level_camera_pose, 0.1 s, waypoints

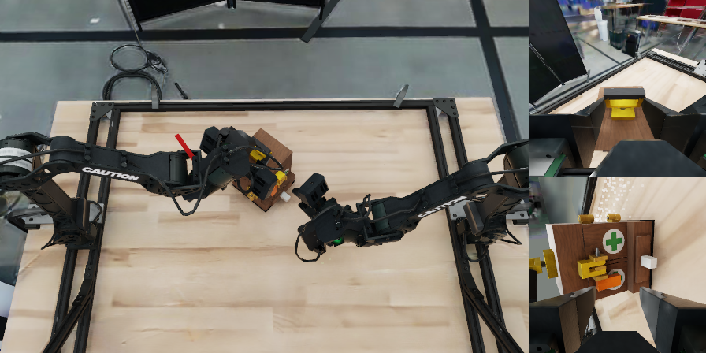R 71 919 369, -63 50 59, 35 87 -35, 44. L -25 846 451, 57 50 65, 75 0 -66, 52. Camera 1022, -1 91 42, 100 1 0
R518730342437550559535587465044 L494712363557550565575500434052

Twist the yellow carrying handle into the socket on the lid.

R518730342436550559535587465044 L494712363557550565575499434011
